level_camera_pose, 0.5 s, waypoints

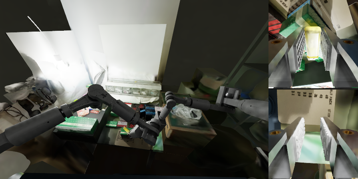R 126 641 331, -21 98 2, 8 0 100, 20. L -30 620 325, -38 87 33, -65 1 -76, 20. Base. Camera 736, 0 58 81, 100 0 0
R531660333479598502508500600020 L493655331462587533435501424020 B500500500

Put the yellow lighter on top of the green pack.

R531660333479598501508500600021 L492655331462587533435501424037
